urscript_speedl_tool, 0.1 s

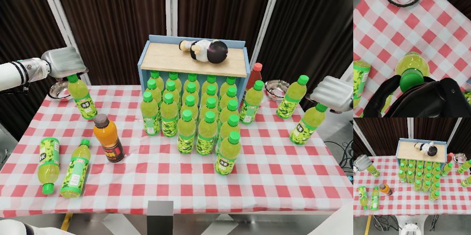R 482 501 477, 16 97 16, -70 0 71, 46, tips -36 93 116, -53 129 134, -44 85 76, -55 85 59, -71 83 44. L -356 462 571, -14 98 17, 77 0 64, 29, tips 27 97 111, 49 122 134, 51 84 90, 60 82 69, 72 87 49. Camera 704, 0 76 65, 100 0 0

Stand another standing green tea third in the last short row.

speedl(in_tool([0.003, 0.000, 0.007, 0.03, 0.00, 0.03]), a=5) # right
rq_move(233) # right
set_thumb([0.029, 0.044, -0.061]) # right
set_index([0.007, -0.079, -0.019]) # right
set_middle([0.000, 0.000, 0.000]) # right
set_ring([0.000, 0.000, 0.000]) # right
set_little([0.000, 0.000, 0.000]) # right
speedl(in_tool([-0.192, 0.123, -0.048, -0.21, 0.05, 0.83]), a=5) # left
rq_move(255) # left
set_thumb([0.000, 0.000, 0.000]) # left
set_index([0.000, 0.000, 0.000]) # left
set_middle([0.000, 0.000, 0.000]) # left
set_ring([0.000, 0.000, 0.000]) # left
set_little([0.000, 0.000, 0.000]) # left
